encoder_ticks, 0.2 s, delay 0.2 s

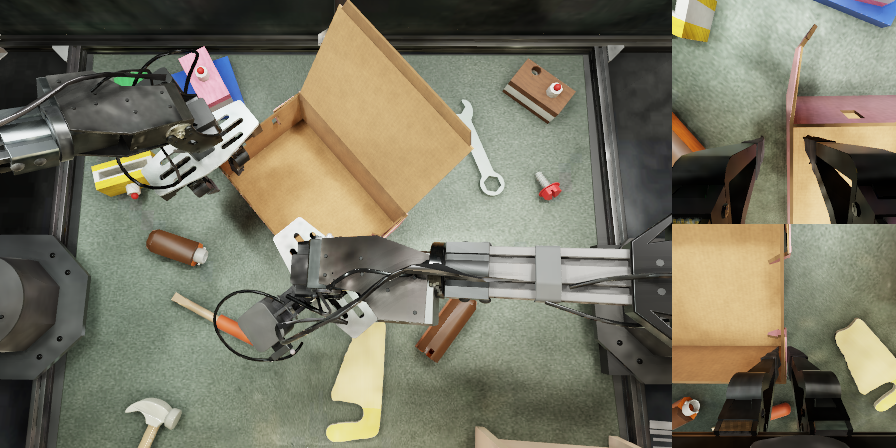R joints -4 29 -9 -2 70 -41, 38 11 71, 1 1 -100, -76 -65 -1, 5. L joints 30 7 25 2 58 -98, 180 167 67, 0 0 -100, 64 -77 0, 30. Camera -1 2 712, 18 1 -98, 1 -100 0
2000,2381,1940,2022,2850,1581,5,2393,2124,2337,2068,2711,933,30

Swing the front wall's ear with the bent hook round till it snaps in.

2001,2387,1937,2020,2852,1585,0,2392,2083,2299,2067,2789,934,30
